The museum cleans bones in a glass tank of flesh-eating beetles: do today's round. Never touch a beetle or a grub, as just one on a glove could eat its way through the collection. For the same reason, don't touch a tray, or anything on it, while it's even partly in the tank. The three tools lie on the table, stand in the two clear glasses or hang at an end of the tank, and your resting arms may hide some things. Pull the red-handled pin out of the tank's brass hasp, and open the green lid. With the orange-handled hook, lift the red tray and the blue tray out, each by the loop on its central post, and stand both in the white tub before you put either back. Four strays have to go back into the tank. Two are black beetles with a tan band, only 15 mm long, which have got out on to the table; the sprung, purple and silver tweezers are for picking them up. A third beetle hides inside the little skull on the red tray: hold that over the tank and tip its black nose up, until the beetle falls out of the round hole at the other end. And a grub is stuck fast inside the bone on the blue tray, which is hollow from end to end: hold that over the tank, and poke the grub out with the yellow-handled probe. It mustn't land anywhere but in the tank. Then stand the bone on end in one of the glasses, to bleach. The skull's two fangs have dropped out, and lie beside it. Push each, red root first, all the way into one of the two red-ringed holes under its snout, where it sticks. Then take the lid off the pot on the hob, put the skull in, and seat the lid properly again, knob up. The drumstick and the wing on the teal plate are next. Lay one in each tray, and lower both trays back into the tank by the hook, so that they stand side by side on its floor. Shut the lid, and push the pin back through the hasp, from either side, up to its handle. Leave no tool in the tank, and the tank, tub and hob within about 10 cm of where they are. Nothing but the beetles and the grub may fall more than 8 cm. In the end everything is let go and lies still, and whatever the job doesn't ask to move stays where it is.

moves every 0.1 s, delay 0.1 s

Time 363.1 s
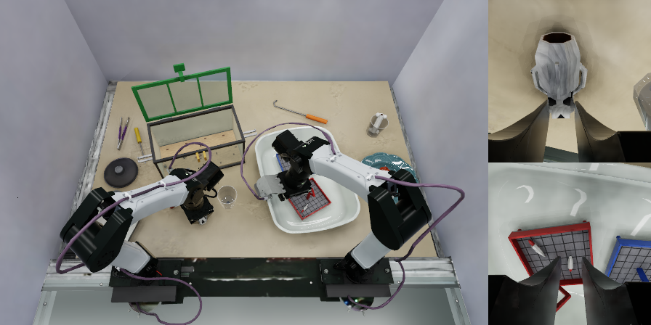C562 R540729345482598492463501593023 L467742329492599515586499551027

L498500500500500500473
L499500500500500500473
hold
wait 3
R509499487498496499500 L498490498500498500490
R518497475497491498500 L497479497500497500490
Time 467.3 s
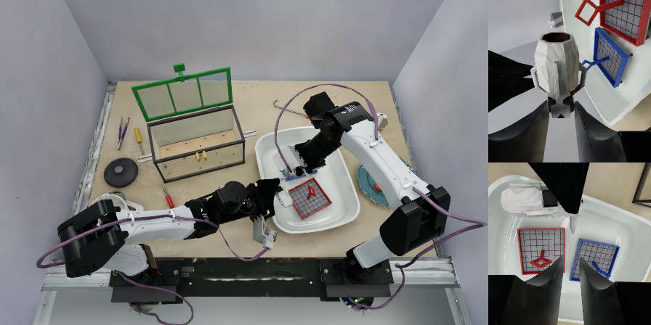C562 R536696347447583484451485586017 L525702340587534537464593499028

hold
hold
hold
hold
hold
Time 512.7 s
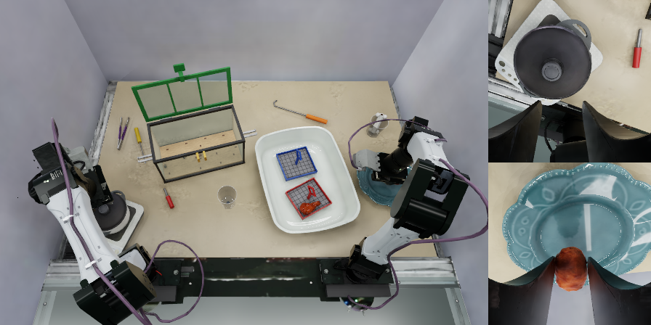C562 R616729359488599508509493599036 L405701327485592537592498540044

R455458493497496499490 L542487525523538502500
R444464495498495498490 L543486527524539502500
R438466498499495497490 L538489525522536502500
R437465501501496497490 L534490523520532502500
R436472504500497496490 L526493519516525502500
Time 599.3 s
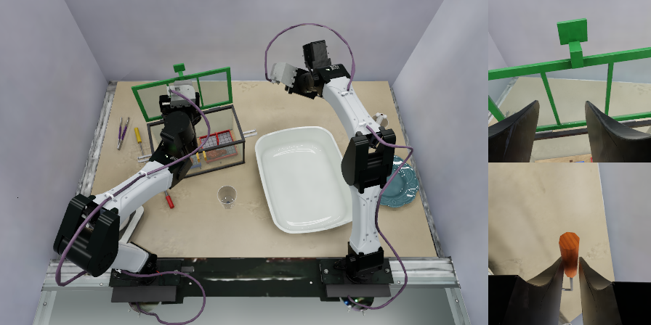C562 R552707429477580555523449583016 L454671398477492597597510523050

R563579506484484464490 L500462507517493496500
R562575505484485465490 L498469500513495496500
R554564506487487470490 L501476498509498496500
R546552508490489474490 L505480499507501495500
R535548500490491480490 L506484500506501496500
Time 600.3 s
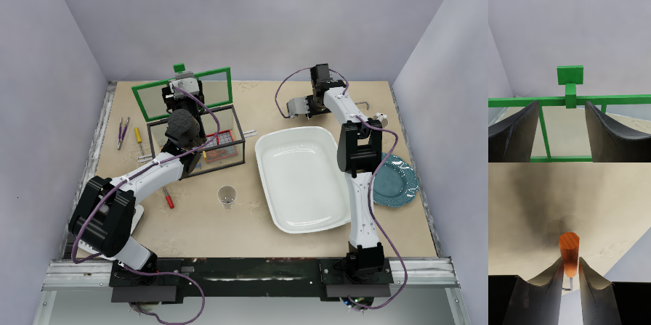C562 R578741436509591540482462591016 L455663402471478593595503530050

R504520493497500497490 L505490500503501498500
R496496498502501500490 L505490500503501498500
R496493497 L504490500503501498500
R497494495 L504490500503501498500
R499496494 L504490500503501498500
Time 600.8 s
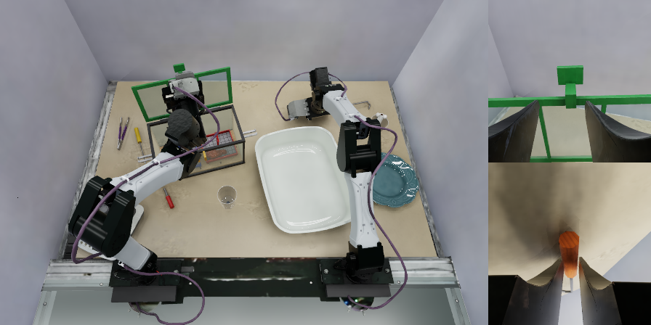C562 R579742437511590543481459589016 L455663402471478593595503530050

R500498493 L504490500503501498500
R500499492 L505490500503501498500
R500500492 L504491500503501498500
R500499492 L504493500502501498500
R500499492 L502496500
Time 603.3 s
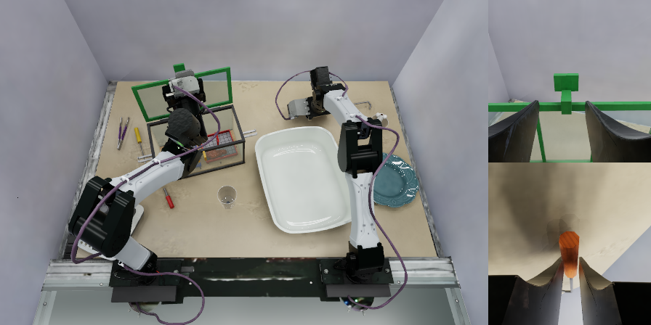C562 R579741436511590542482460590017 L456661402472476593596500529050

R501509490495500499515
R501508492496500499500
R500508492496500499500
R500506493496500499500
R500505494497500499500
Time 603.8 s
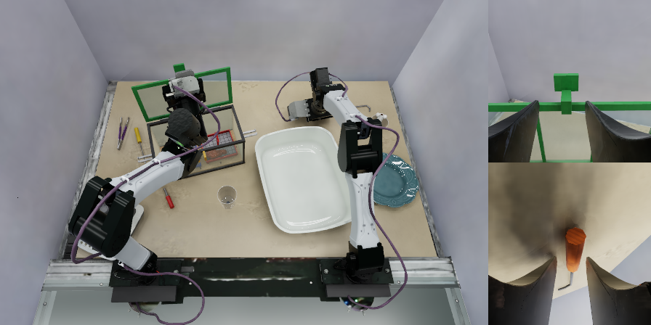C562 R579742435511591541482462591033 L456661402472476593596500529050

R499481499500500499500
R499456504504500500500
R496439502504499502500 L496501508499499501500
R493428499504499504500 L492502516497498502500
R488443480499502507500 L491500523497498502500
R484468461492505510500 L491500526497499502500
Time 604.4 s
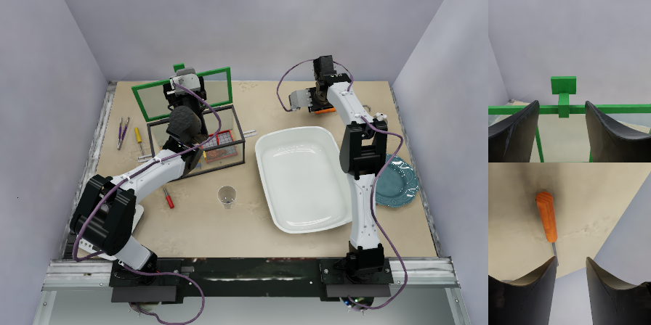C562 R578725437509588547483455588033 L457660404471476593595500530050

R474487444490509516500 L493500524
R464497435490512521500 L496500520
R457497427491516526500 L498501513
R452489428494519530500 L498501508
R451483430497521532500 L501497503501502500500
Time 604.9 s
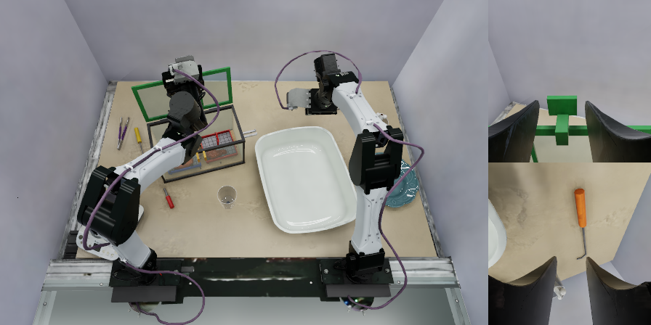C562 R570715415498592540502460592033 L455660411470478593595502531050

R451483432497522533500 L504493500503503499500
R450484432497522533500 L504493500503502499495
R450486433496522533500 L503494500503502499495
R450487433495522533500 L502494501503502499490
R450486434494522533500 L501494501503502499490
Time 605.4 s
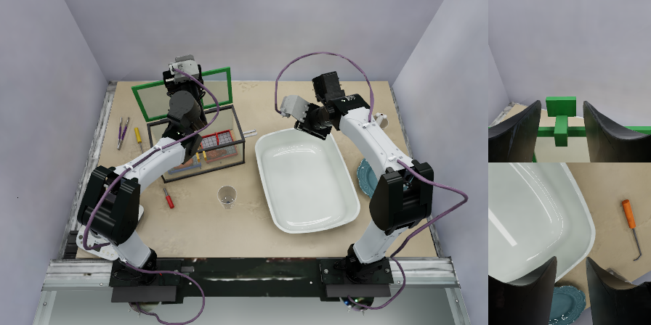C562 R554704386476587543538467587033 L455659411470478593595501531045

R452485437495523532500 L501495501503502499490
R455485439495523530500 L501495501503502499490
R460487448495522527500 L501495501503502499490
R465489457494520524500 L501495501503502499490
R475496473494517518500 L501495500503501500490
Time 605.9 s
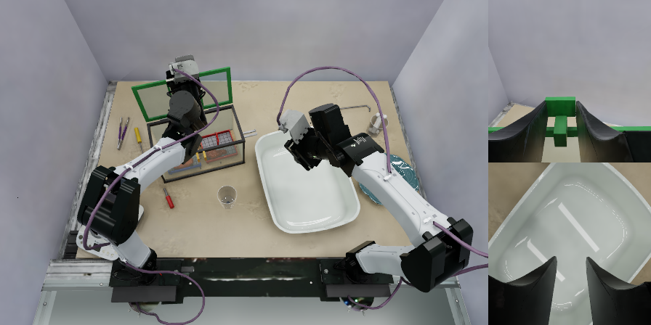C562 R538695359456575549564487576033 L455659411470478593595501531030

R482502484495514512500 L501495500503501500495
R490507496496511506500 L502495500503502500495
R494508503497508502500 L501495500503501500495
R496508507498505500500 L501495500503501500505
R496508508499503500500 L502495500503502500500
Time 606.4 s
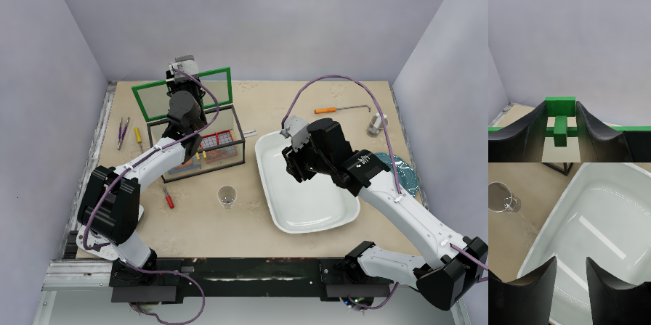C562 R533692351451570552573500568033 L455659411470478593595501531030

R496508507 L501495500503501500500
R496508507 L501495500
R497508507 L502495500503502500500
R497508507 L501495500
R497508507 L501495500
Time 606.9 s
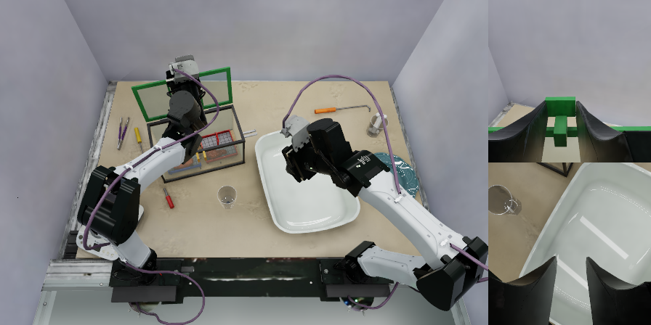C562 R533692351451570553574501567033 L455659411470478593595501531030

R497508507 L502495500503502500500
R497508507 L502495500503502500500
R497508507 L502495500503502500500
R497508507 L502495500
R497508507 L502495500
R497508506 L503495500
R498508505498501498500 L503495499
R499506503 L503496499
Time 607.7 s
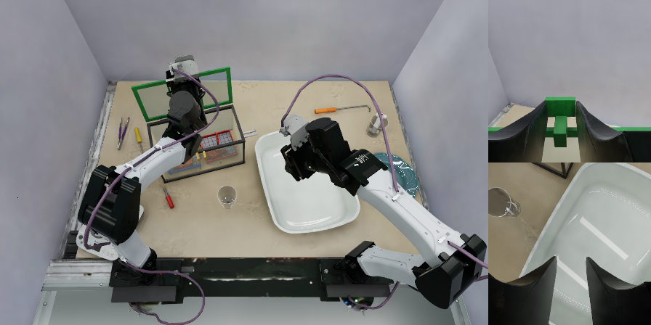C562 R532693352452570553575501567033 L455659412470477593595500531030

R500503501 L503496499
L503496499
L503496499
L503496499
L502496499
L502496499
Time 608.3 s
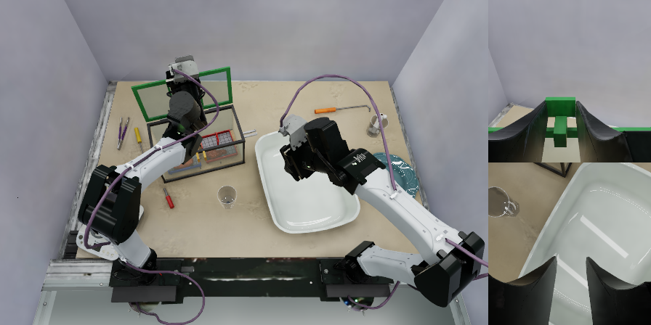C562 R532694353452570553575501566033 L455659412470477593595500530030

L501496499
L502496499
L502496499
L502496499
L501496499
L500502485497500500500
L499508472493498501500
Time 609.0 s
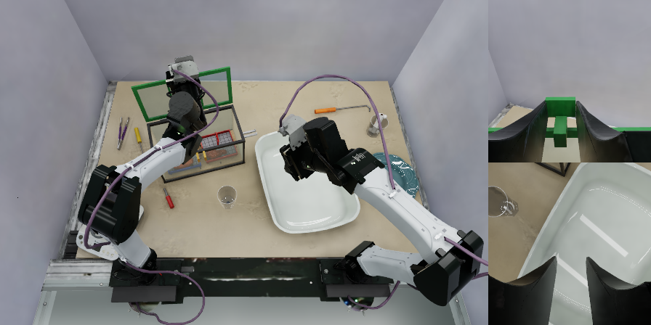C562 R532694353453571552575501566033 L455659412471476593595500530030

L502510459491498500500
L505514450489497500500
L502516457488495501500
L500517466489494501500
L499519469489494501500
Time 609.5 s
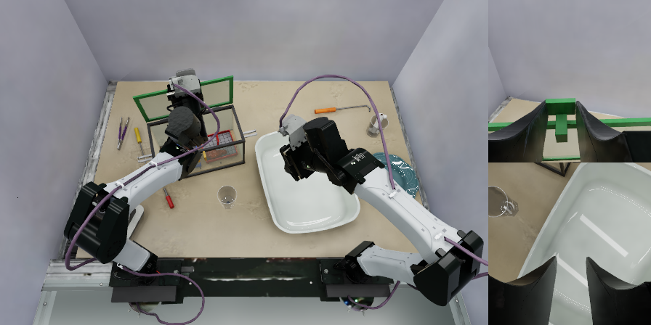C562 R532694353453571552575501566033 L459659400474479594596500526030

L500522466489494501500
L500524465489494501500
L499525468489494502500
L498527470489493502500
L498529469489493502500
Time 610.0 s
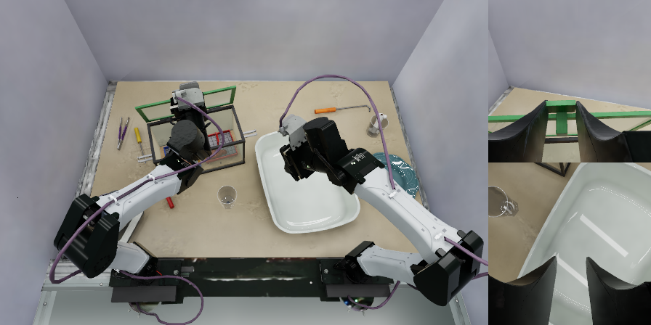C562 R532694353453571552575501566033 L461662390474483595597500526030

L498532468488493502500
L498534469488493502500
L497535472488493502500
L496535474488493502500
L496539473488494502500
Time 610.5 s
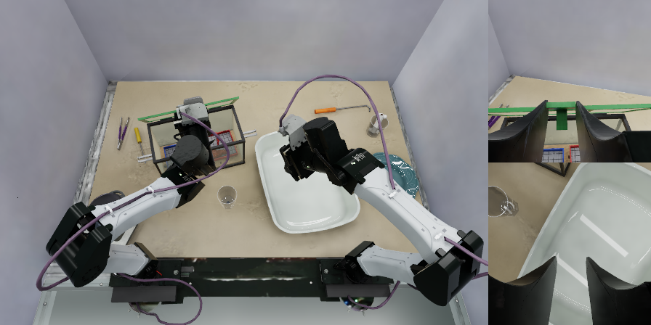C562 R532694353453571552575501566033 L464666382474487596596500526030

L497543471488494502500
L496543473488493502500
L495541477489492502500
L494544478489492502500
L494550476488493502500
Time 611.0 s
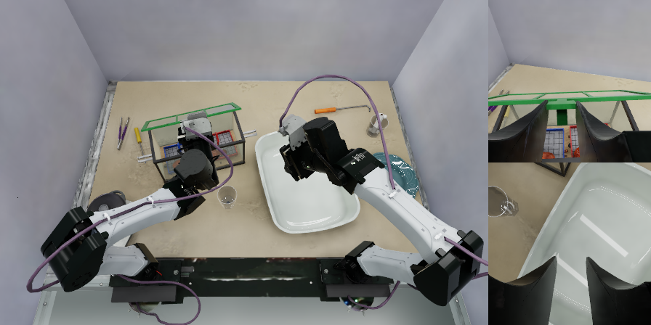C562 R532694353453571552575501566033 L466673374474491596597501526030

L494552478488493503500
L494551482488493504500
L493554483488492505500
L492559482487493505500
L492560483487493506500
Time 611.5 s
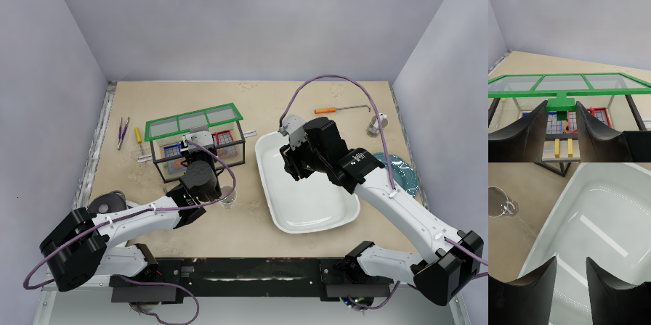C562 R532694353453571552575501566033 L467681369474496596597498526030

L491558485488493507500
L489556487488493508500
L488556488489493508500
L486553490489492507500
L486550490490493507500
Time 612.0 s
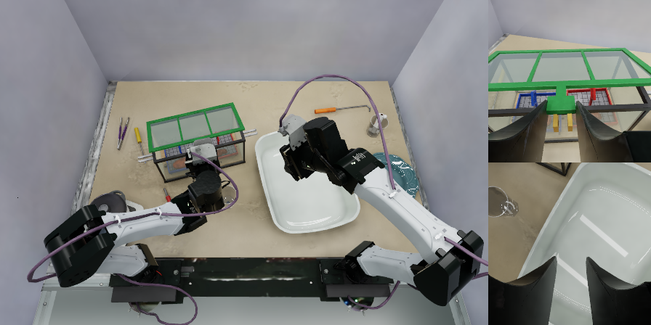C562 R532694353453571552575501566033 L469692365474501597597499526030

L488548492490494507500
L489548492490496507500
L488547492490495507500
L487544492491495507500
L487536493492495507500
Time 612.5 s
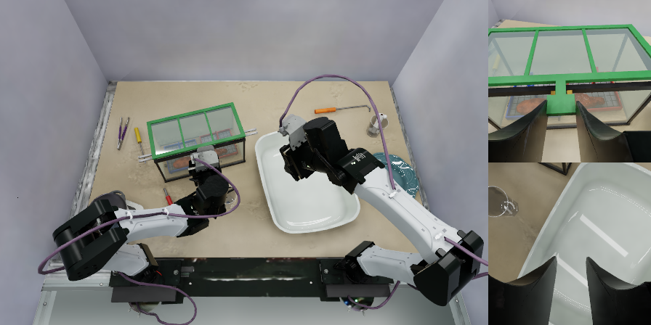C562 R532694353453571552575501566033 L470702364474507596597500526030

L486529493494495507500
L492515497497496503500
L498505500499496499500
L498505500499496499500
L497505500499496500500
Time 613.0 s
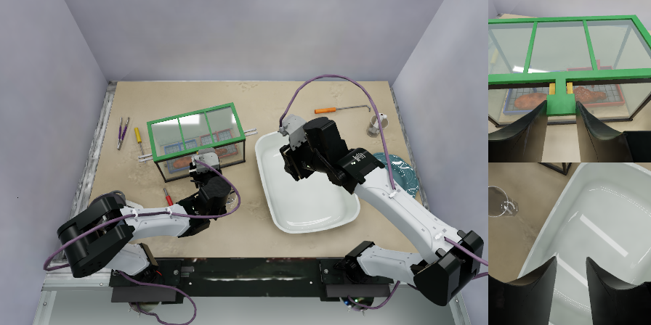C562 R532694353453571552575501566033 L470705364474508596597500526030

L497505500499496500500
L497506500499496500500
L497505500499496500500
L497505500499496500500
L497505500499496500500
L497505500499496500500
L497505500499496500500
L497505500499497500500
L497505500498497501500
L497505499498498501500
L497505499498498502500
L497505499498499502500
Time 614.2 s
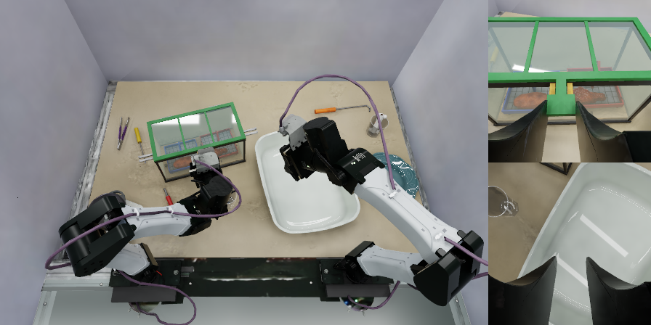C562 R532694353453571552575501566033 L470705364472508596596498528030

L497505499498499502500
L497505499498499502500
L495505498498497504500
L492504497497496506500
L492504498497496506520
L492504498497496506520
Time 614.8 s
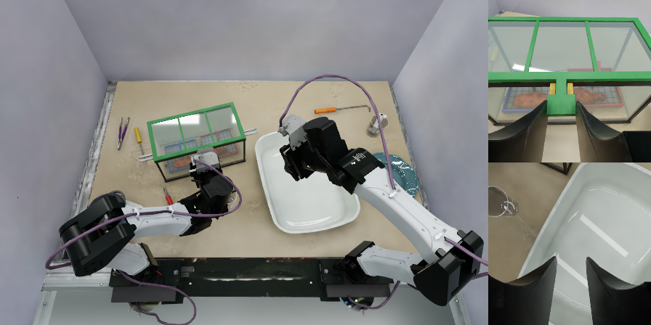C562 R532694353453571552575501566033 L470705364472508596596497529031

L491504497497497507517
L487505496497495509500
L486505495497495510500
L485505495497494510500
L485505495497494510500
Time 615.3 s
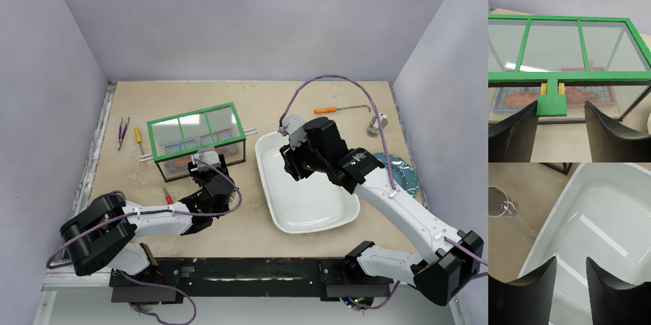C562 R532694353453571552575501566033 L472705365475509596596494526049

L486500487498494509500
L487495480498494508500
L488493471499494508500
L489490465499493508500
L487490469500492508500
L484492474500491510500
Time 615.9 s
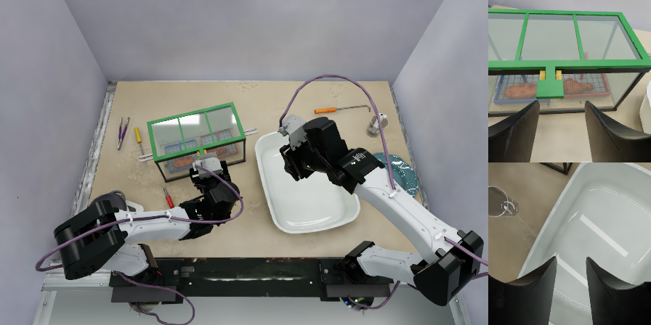C562 R532694353453571552575501566033 L476703359478510597597492523050

L474497483500489513500
L471498488501489514500
L477499493501491512500
L485499495501494509500
L485499496501494509500
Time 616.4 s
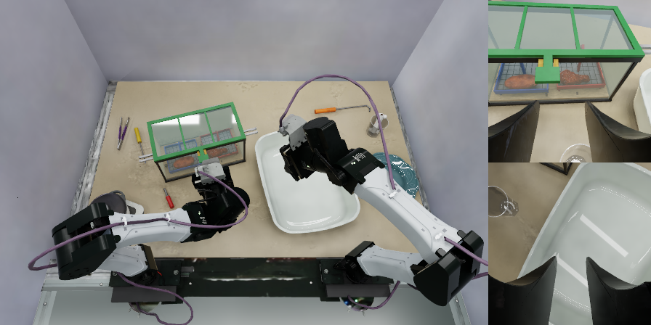C562 R532694353453571552575501566033 L477704355477512597597492524050

L484498496501494510500
L484498496501494511500
L484498496501494511500
L484498496501494511500
L484498496501494511500
L484497496501494511500
L483497496501494511500
L484497496501494510500
L483497496501494510500
L483497496501494510500
L484497496501494510500
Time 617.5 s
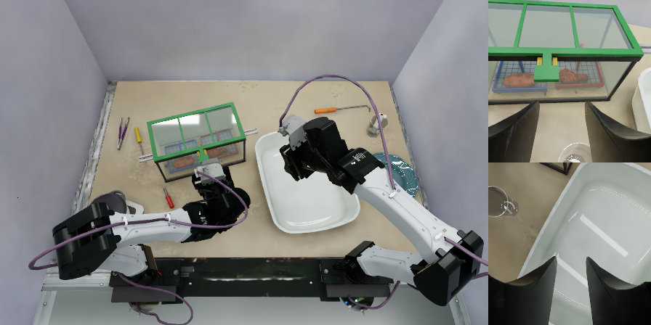C562 R532694353453571552575501566033 L477704355477512597597491524050

L484497496501494510500
L473492490501492513500
L461487485501490516500
L448484482497491514500
L438482482493492511500
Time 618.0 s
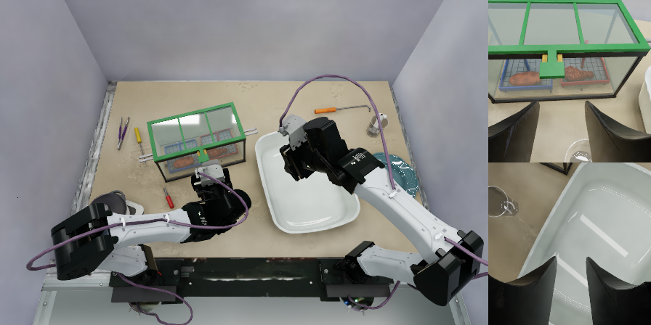C562 R532694353453571552575501566033 L475704353476514596597496525050

R493497499502501500500 L424481479488493509500
R487495498504502501500 L415484476482495510500
R470501497504504502500 L408487472478497510500
R459508499503506502500 L406489468475499509500
R441510504504508504500 L415494467474501509500
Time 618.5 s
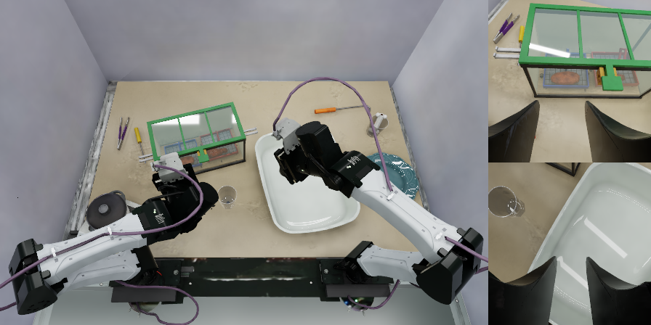C562 R527694350452571552574500568033 L451694347473527592595491530050

R429509507504511506500 L425499466473503510500
R423509508505513507500 L442504469474506511500
R422510508505514508500 L456509472474509511500
R425516507504515507500 L467510476476511509500
R427520505503515506500 L475509480478512506500
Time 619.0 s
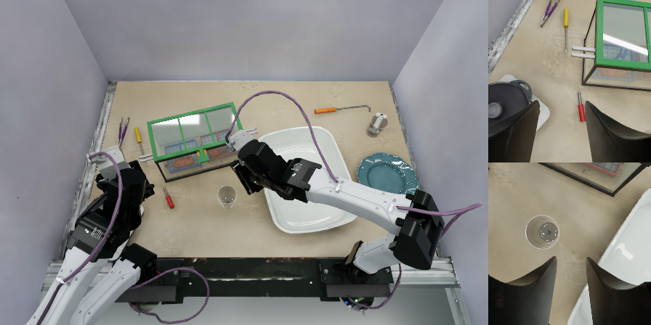C562 R499703346454571553576500565033 L425688338468547583592494538050

R429524503503514504500 L479505482481512504500
R432526500502514502500 L482503483483513503500
R433526499502513501500 L482501484484513502500
R434527499502513501500 L481500484485513501500
R439528498502513500500 L479498484485513499500
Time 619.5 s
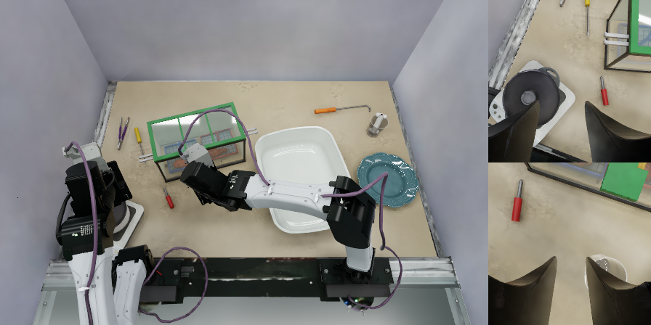C562 R468715344458571557582501558033 L413687333470560574592499539050

R444530497502512498500 L479497484485513498500
R456528497502511497500 L485498486487514499500
R466525498501510496500 L492500487489514499500
R483520499501509495500 L501503489492513501500
R492514502502508495500 L505504490494510501500
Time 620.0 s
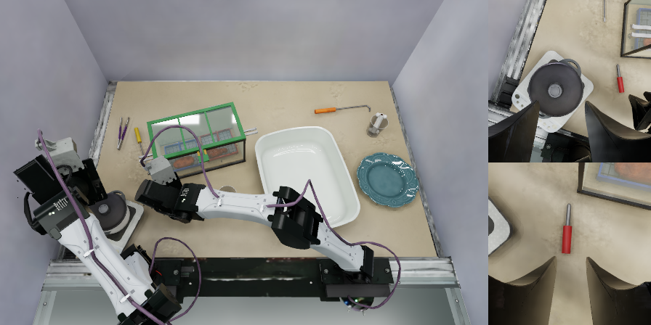C562 R444724341461570560586503552033 L403685330475571566593499536050

R504510503502506495500 L504499496499506503500
R509507503502505495500 L500495502502504503500
R509512501501503496500 L498495501502502503500
R507518499499502496500 L498495500502501504500
R506517499500501497500 L497497499501501504500
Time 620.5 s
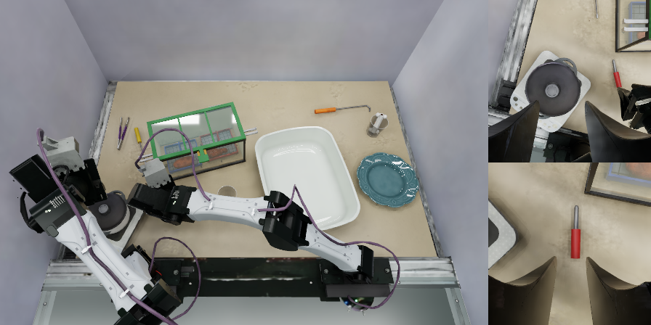C562 R440727340464570561588503548033 L404684330481571568596497529050

R506517499500501496500 L497498498500501504500
R506516500500501497500 L497498497500501503500
R505512500 L497499497499500503500
R505511500 L497499497499500503500
R505511500 L497499496499500504500
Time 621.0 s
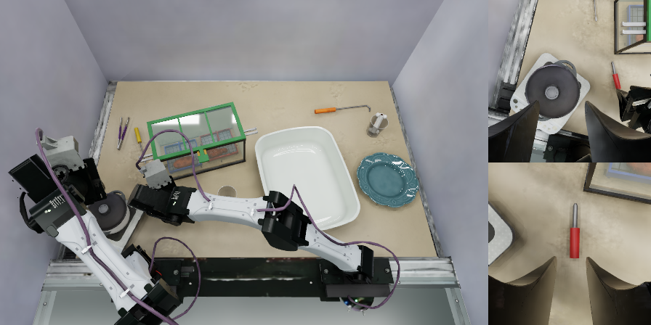C562 R441729340465571561588502548033 L404684331481570568596497529050

R504510500 L497499496499500504500
R504509500 L497499496499500504500
R504509500 L497499496499500504500
R504509500 L497499496499500504500
R504509500 L497499496499500504500
R504509500 L497499497499500503500
R504509500 L497500497499500503500
R504508500 L497500497498500503500
R504508500 L497501497
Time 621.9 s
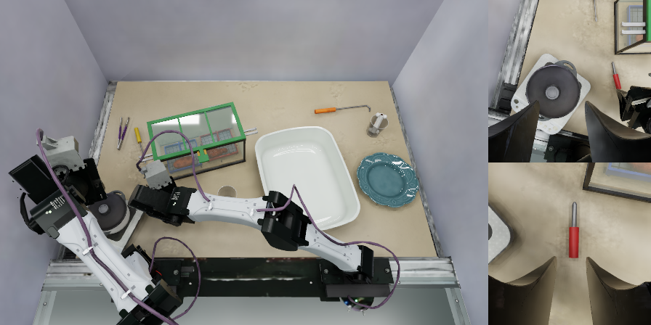C562 R441729340465571561588502548033 L404684331481570569596498529050

R503506500 L497501497
R503505501 L497501498
R502504501 L498501498
R502504500 L498501498
R502504500 L497500498
R502504501 L498500498
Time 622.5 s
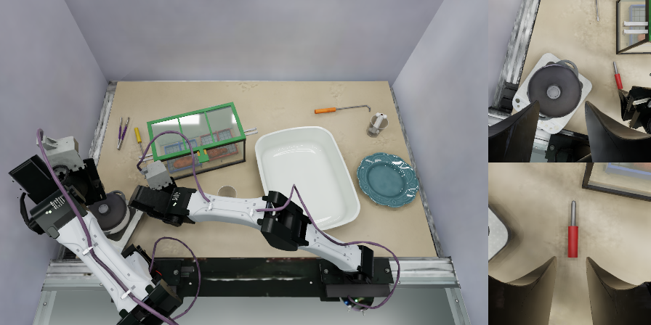C562 R441730340466571561588501548033 L404684330480570568596499529050

R502504501 L498500498
R502504500 L498500498
R502504500 L498501498
R502504500 L498501498
R502504501 L498501498
R502504501 L498500498
R502504501 L499500498
R502504501
R502504501
R502504501 L499501498
R505512509502503497500 L499501498
R508520518504505496500 L499501498
R505529518503503496500
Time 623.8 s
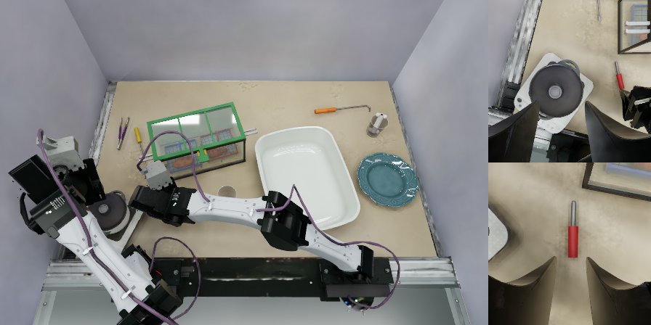C562 R441731340466571561588501547033 L403684330479570568596500529050

R502533517502501496500
R496522516502500499500
R492510518503500502500
R494504511501500503500
R495501504500500503500
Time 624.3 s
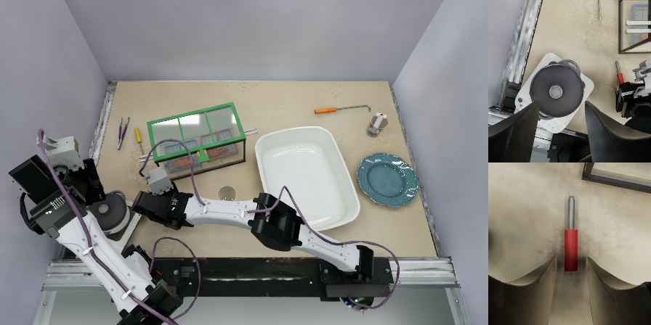C562 R441741342468572562588498547033 L403684330479570568596500529050

R498502502
R500503502
R502503504
R502503504
R502503504
R502503504
R502503504
R502503504
R502503504
R502503504
R502503504
R502503504
R501503502
R501503502
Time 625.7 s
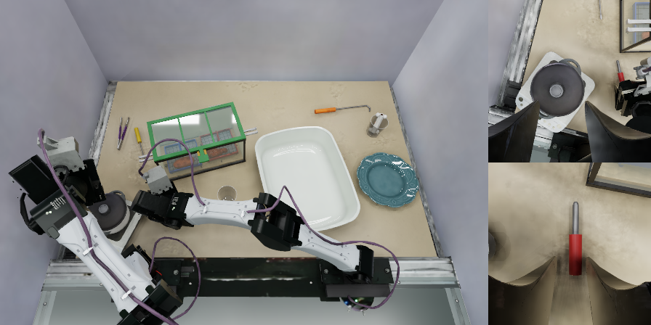C562 R439741342467571562588500547033 L403684330479571568596501529050

R501503502
R501503502
R501502502
R501502502
R501502502
R501502502
R501502502
R501502502
R501502502
R501501501
R500499500
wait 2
R500498499
R500498499
R500498499
R500498499
R500498499
R500498499
R500498500
R500498499
R500498499
R500498499
R500498500
R500498499500500500466
R500498499500500500466
R500498500500500500478
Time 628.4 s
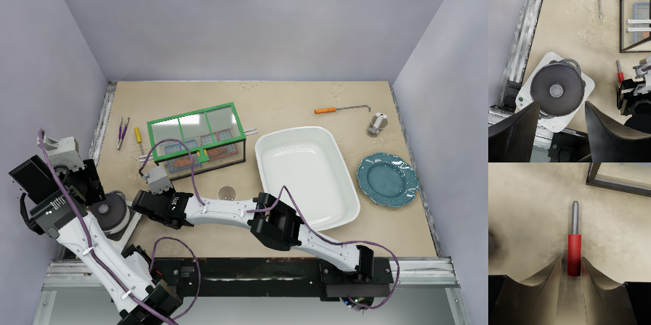C562 R440741342467571562588500547018 L403684330479571568596501529050

R500498500500500500487
R500498500500500500487
R500498499500500500487
R500498499
R500498499
R500498500
R500498500
hold
R500498499
R500498499
R500498500
R500498500
R500498500
R500498500
R500498500
R500498500
R497463502502500504490
R494429504504501509490
R498415505506499507490
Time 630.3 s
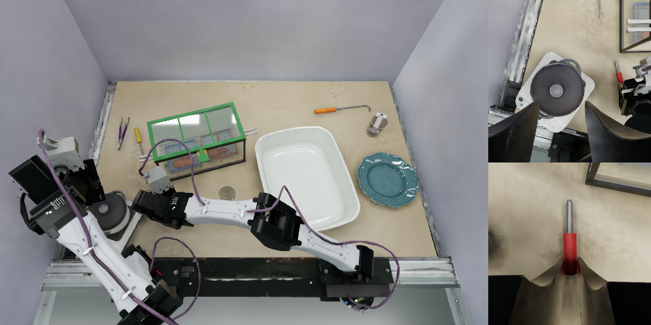C562 R440740342467571562588500547013 L403684330479571568596501529050

R503408505507497505490
R516426504511494501490
R526449504514492497490
R537468504518489494490
R535473508522487495490
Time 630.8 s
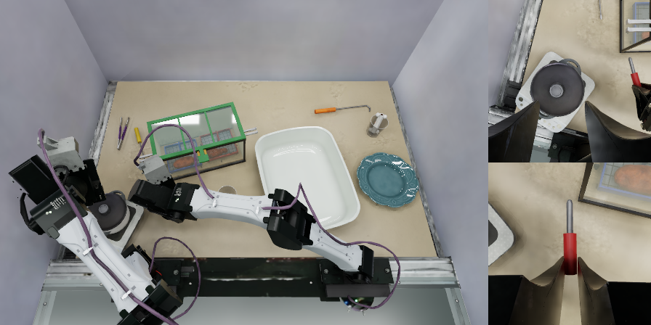C562 R444723342464568564585497552013 L403684330479571568596501529050

R534469510526484497490 L512504506504504497500
R531460511530482499490 L524509512508508495500
R533453513532480500490 L540510519513514494500
R534450515534478501490 L551510524517519494500
R538449515536476500490 L556505529521521495500
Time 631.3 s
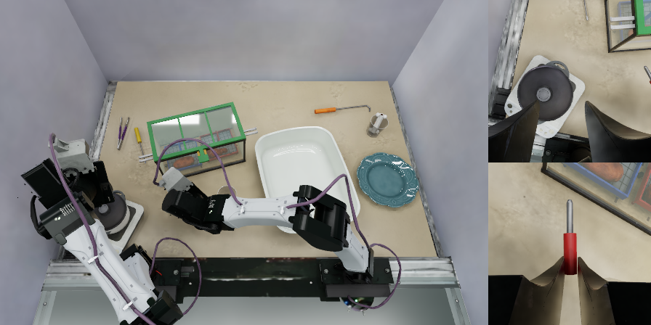C562 R463724342458560569569472566013 L411686332487567573598497520050

R542450514538474499490 L558503533524521495500
R544450512540473498490 L560501535525521494500
R544449510540472498490 L559498537526519494500
R541448511541471497490 L556497539527517493500
R538448513542470497490 L556494540528516493500
